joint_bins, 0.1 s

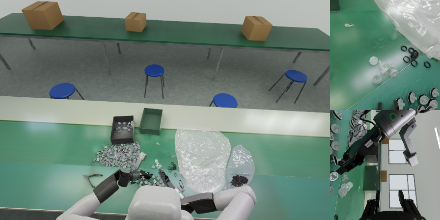R joints 62 44 -126 -118 -12 46 -49, 368 10 147, 78 62 0, 1 0 100, 37. L joints -17 49 45 -110 -70 45 11, 405 89 23, 40 -51 -76, -55 -80 24, 25. Camera -80 1 1202, 69 0 -72, 4 -100 3

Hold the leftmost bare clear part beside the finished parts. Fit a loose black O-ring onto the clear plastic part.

128 128 128 128 128 128 128 136 128 128 128 128 128 128 128 93
